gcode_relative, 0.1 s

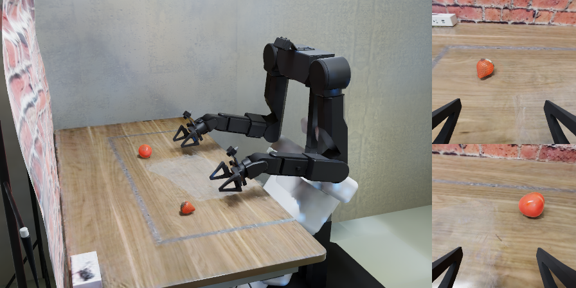R 458 -244 72, 89 11 -44, 12 -99 -1, 89. L 450 223 75, 94 -2 -33, -2 -100 1, 99. Camera 984 1688 792, -32 -88 -34, -94 34 0

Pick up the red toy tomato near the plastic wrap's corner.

T1 G91 G1 X11.7 Y-10.3 Z4.3 A-1.3 B2.4 C3.9 S89.1
